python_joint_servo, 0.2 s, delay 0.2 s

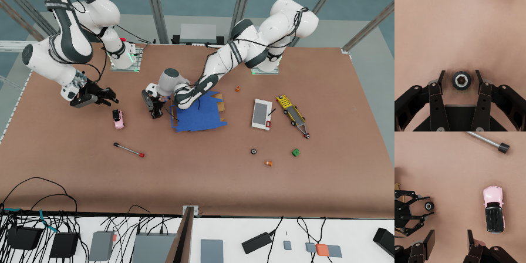R joints 4 -11 0 -146 26 133 -24, 435 -431 195, 1 33 -94, 16 -93 -33, 50. L joints -44 75 -29 -56 51 155 -24, 417 -266 16, 26 -48 -84, -89 -46 0, 52. Camera 839 28 932, -32 0 -95, -2 100 1
right.servo_j([0.071, -0.191, -0.003, -2.543, 0.461, 2.317, -0.420])
right.gripper.move(0.050)
left.servo_j([-0.761, 1.314, -0.510, -0.975, 0.883, 2.702, -0.427])
left.gripper.move(0.052)

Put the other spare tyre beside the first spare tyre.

left.servo_j([-0.715, 1.211, -0.524, -1.108, 0.889, 2.714, -0.458])
